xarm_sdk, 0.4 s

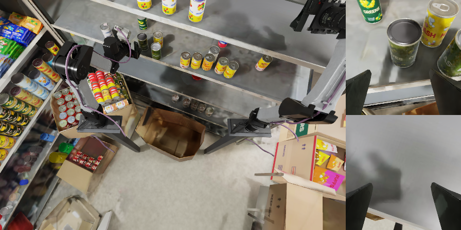R 272 -450 423, 85 -2 -53, -3 -100 -1, 87. L 446 250 83, 87 -45 -22, -46 -89 1, 87. Camera -248 24 881, 33 -1 -95, 2 -100 2
right.set_servo_cartesian([272.0, -449.9, 422.5, -178.6, -57.8, -2.8])
right.set_gripper_position(850)
left.set_servo_cartesian([446.5, 249.5, 82.6, 177.0, -77.1, -24.3])
left.set_gripper_position(846)

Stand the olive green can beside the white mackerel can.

right.set_servo_cartesian([272.0, -449.9, 422.7, -178.6, -57.9, -2.8])
left.set_servo_cartesian([448.4, 245.5, 83.7, 179.3, -77.3, -27.5])
left.set_gripper_position(850)
